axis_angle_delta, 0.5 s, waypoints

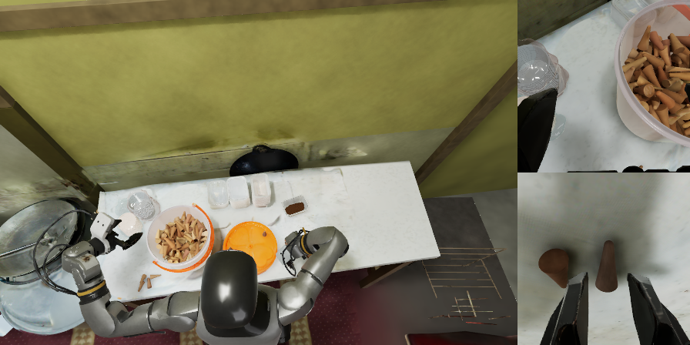R 239 -222 23, 19 -33 -93, 85 52 -1, 26. L 230 342 266, 68 -42 -59, -49 -87 5, 82. Camera -88 -49 1114, 52 -1 -86, -1 -100 0

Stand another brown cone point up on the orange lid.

right position: 0.3 -0.6 -1.3; rotation: -0.61 -0.49 -0.62 0.7; gripper: 2.4
left rotation: -0.24 -0.47 -0.85 0.1
